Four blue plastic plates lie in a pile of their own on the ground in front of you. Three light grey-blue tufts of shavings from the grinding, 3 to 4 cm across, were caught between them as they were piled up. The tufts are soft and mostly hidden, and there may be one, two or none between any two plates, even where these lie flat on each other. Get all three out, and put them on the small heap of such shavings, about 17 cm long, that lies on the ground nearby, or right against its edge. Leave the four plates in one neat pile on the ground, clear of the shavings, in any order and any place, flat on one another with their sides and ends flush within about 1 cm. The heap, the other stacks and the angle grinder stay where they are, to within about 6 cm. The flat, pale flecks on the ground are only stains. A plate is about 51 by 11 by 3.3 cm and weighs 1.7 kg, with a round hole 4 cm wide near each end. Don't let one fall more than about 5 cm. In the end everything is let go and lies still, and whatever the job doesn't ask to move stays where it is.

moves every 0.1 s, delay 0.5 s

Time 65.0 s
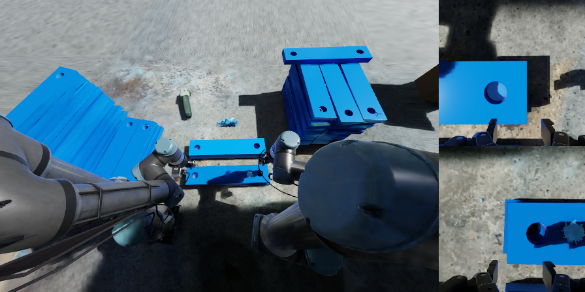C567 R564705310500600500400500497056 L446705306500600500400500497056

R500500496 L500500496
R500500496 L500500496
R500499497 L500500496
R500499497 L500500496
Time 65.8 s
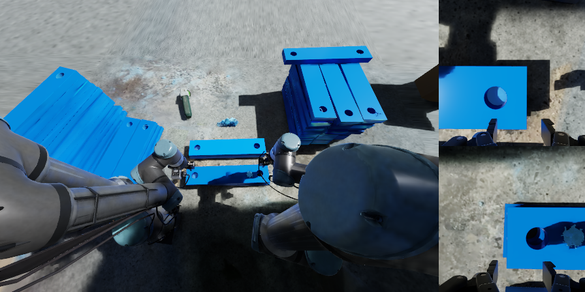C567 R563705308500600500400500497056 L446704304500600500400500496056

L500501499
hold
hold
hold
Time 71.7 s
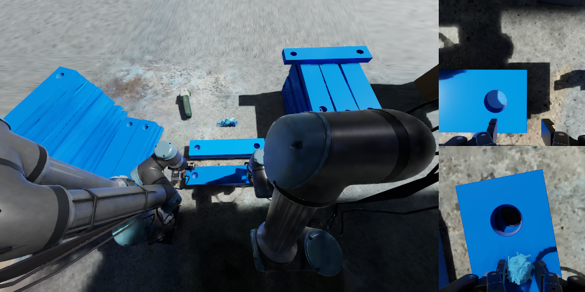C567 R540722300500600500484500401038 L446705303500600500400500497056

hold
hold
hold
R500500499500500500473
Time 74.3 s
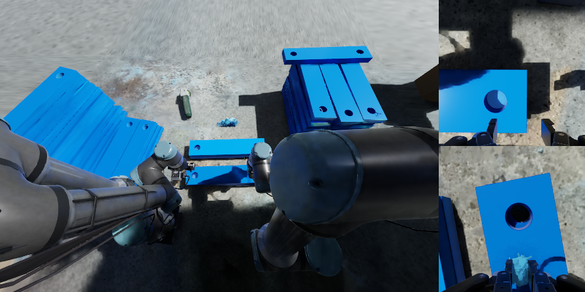C567 R539713306500600500484500401021 L446705303500600500400500497056

hold
hold
hold
hold
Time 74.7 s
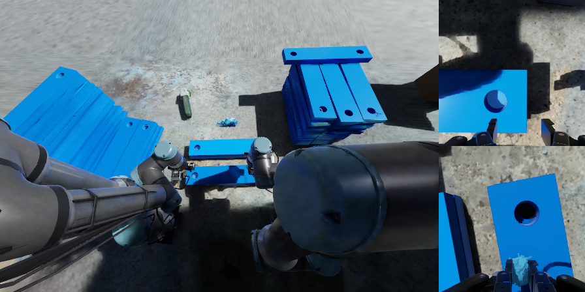C567 R539710308500600500484500401021 L446705303500600500400500497056

R500501503
R499502514500502500490
R497503530500505500490
R494505550500508500490
R491507570500512500490
R488509588499515500490
R485511603499518500490
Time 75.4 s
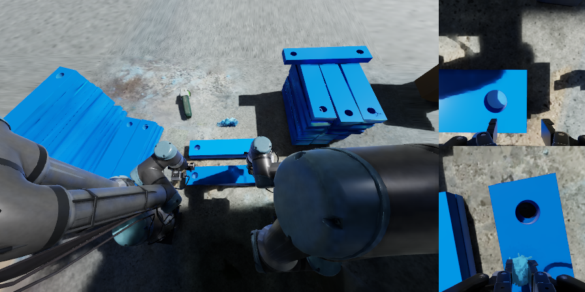C567 R538709308500600500484500401020 L446705303500600500400500497056

R481514615499520500490
R478516622500522500490
R476518626500523500490
R474520625500524500490
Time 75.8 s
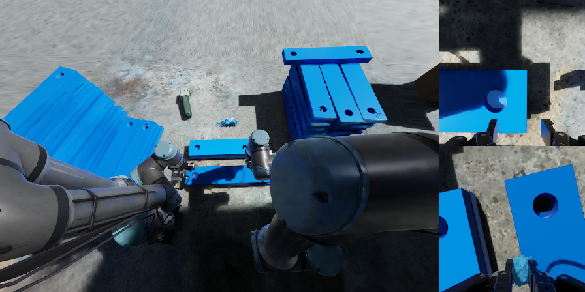C567 R537710319500600500478500402020 L446705303500600500400500497056

R472521622500524500490
R471522615500523500490
R471523606499522500490
R473522594499521500490
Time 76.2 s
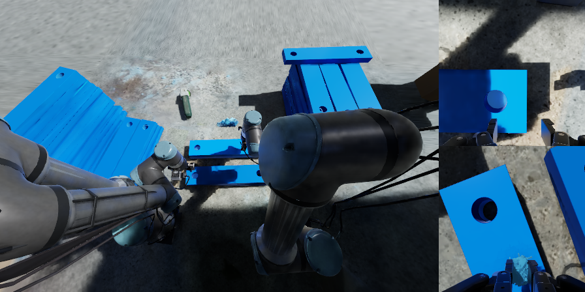C567 R533713345500600500463500407020 L446705303500600500400500497056

R475521582499519500490
R478519568500517500490
R482516553500514500490
R487512538500510500490
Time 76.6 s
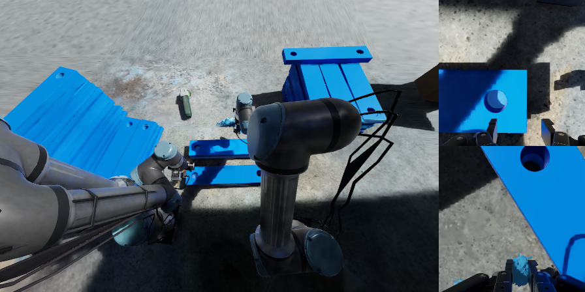C567 R526718375499600500445500416020 L446705303500600500400500497056

R491509523500506500490
R495506513499504500490
R498504506
R499503503
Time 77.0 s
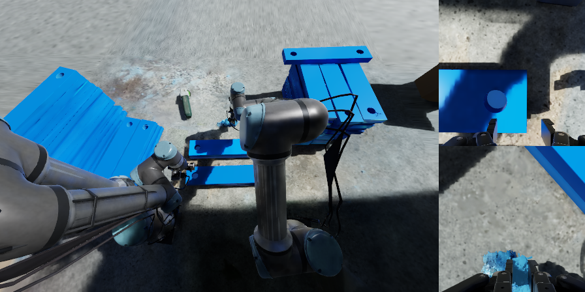C567 R520722396499600500432500426020 L446705303500600500400500497056

R500502501
hold
hold
hold
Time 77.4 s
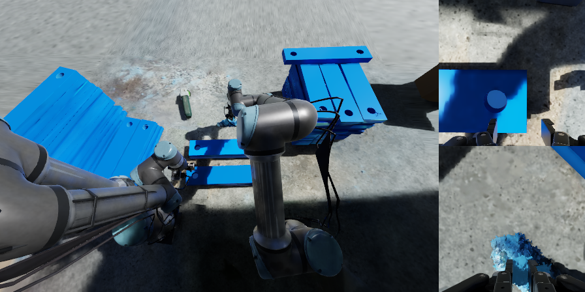C567 R517724403499600500428500431020 L446705303500600500400500497056

hold
hold
R500506500
R500512500
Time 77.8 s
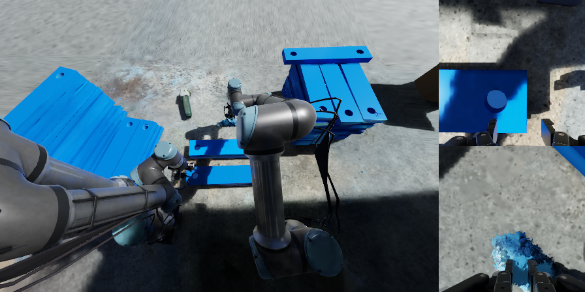C567 R517725404499600500427499432020 L446705303500600500400500497056

R500517500
R500521500
R500519500
R500514500501499500518
R500508501501499500518
R500504501501499500518
R500502500500500499518
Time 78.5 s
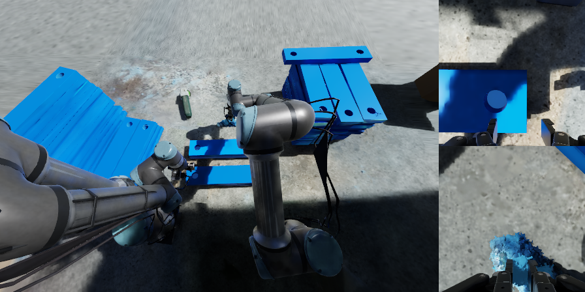C567 R517727403499600499427499432020 L446705303500600500400500497056

R500501500500500499516
hold
hold
hold
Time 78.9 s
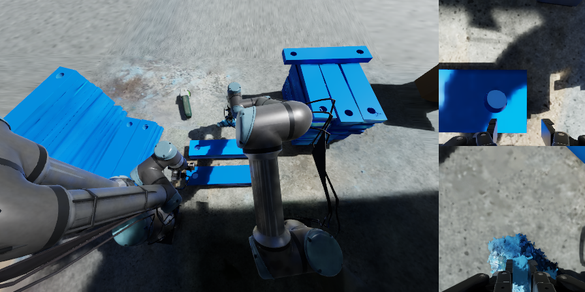C567 R517731403499600500427499432021 L446705303500600500400500497056

hold
hold
hold
hold
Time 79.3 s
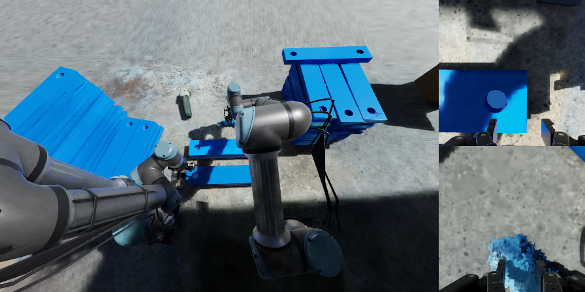C567 R517732403500600500427500431038 L446705303500600500400500497056

R500492500
R500484500
R506465488500500501518
R511448477500500501518
R511454478500500501518
R510465482500500500518
R506479489500500500511
R504489494
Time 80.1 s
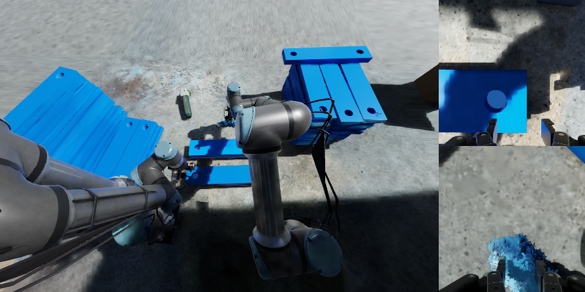C567 R517730403500600500427500431038 L446705303500600500400500497056

R503494497
R502496499
R502498500
hold
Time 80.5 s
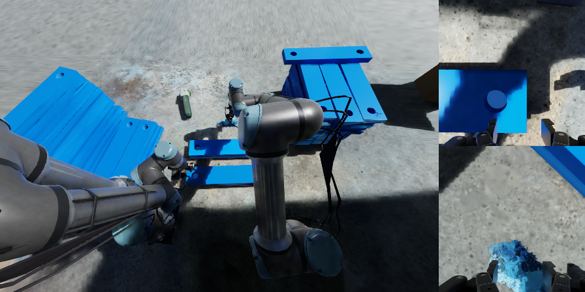C567 R519720398500600500427500431056 L446705303500600500400500497056

hold
hold
hold
hold
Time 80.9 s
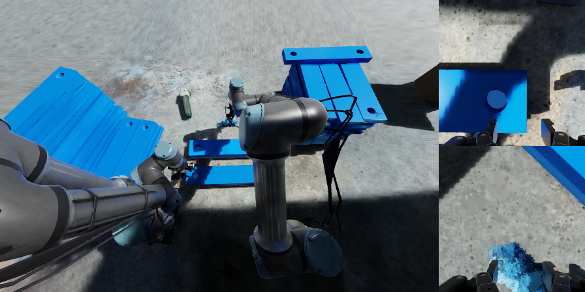C567 R519718398500600500427500431056 L446705303500600500400500497056

R501500498
R508498493500503500500
R519494484500506500500
R532490473500509500500
R545485460500513500500
R555482445500517500500
R563480431500520500500
R567479417501522500500
R568479404501524500500
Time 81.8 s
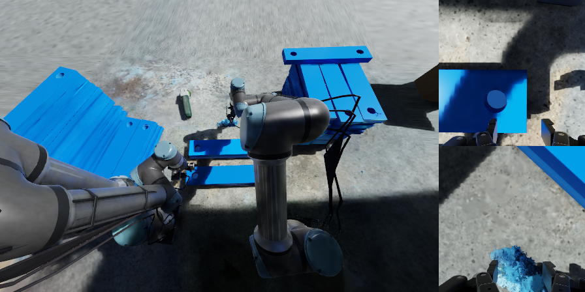C567 R522717395500600499425500433056 L446705303500600500400500497056

R566479392501526500500
R549485414500520500500
R545486407500521500500
R539488402500521500500
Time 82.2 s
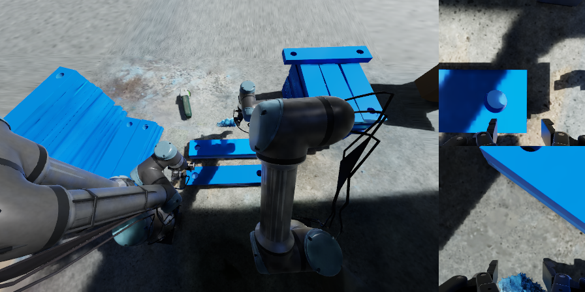C567 R534714384500600499418500443056 L446705303500600500400500497056

R537489391500522500500
R532490384500523500500
R526492385500523500500
R519495391500521500500
